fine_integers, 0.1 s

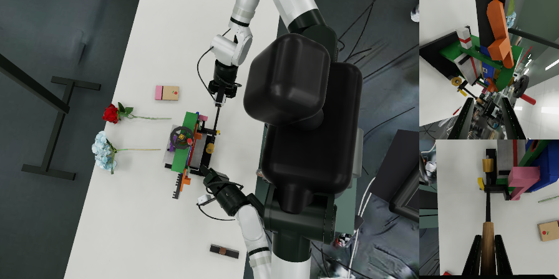R 241 -194 160, 0 39 -92, 100 0 0, 20. L 225 119 222, 70 -58 -41, 52 3 85, 45. Camera 198 234 1250, 5 -22 -97, -98 -22 0
24122,-19413,16038,-20031,-19983,-4074,1992,22541,11877,22153,16311,11661,3328,4486

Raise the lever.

24082,-18760,16853,-20365,-20258,-3634,0,22539,11866,22156,16305,11666,3327,4503
